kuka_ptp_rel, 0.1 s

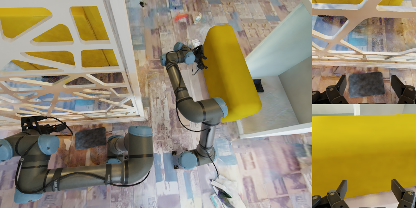R joints -81 -126 -59 -109 34 118, 714 -502 304, -13 -86 -49, -99 14 1, 87. L joints -1 -61 -102 -106 62 86, 267 517 427, 50 -1 -87, 3 -100 3, 87. Camera 71 -1 1217, 33 -6 -94, -9 -100 4

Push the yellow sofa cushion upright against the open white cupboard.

R: PTP_REL {A1 0.49, A2 0.52, A3 -0.34, A4 -0.77, A5 0.20, A6 0.74}
R: GRIP(87.6)
L: GRIP(87.5)
